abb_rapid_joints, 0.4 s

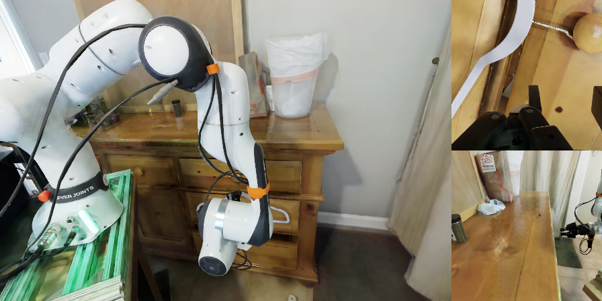R joints -19 64 -6 -122 102 96 -110, 448 49 -202, 54 82 -21, -10 31 95, 43. Camera 230 -579 348, 25 86 -45, 94 -33 -11
MoveAbsJ [-19.0,64.0,-5.9,-121.9,102.4,95.6,-109.5], vmax, fine, tool0;
g_MoveTo 43.1;

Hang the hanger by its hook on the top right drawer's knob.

MoveAbsJ [-19.0,64.3,-5.9,-121.5,102.4,95.6,-109.5], vmax, fine, tool0;
g_MoveTo 43.4;
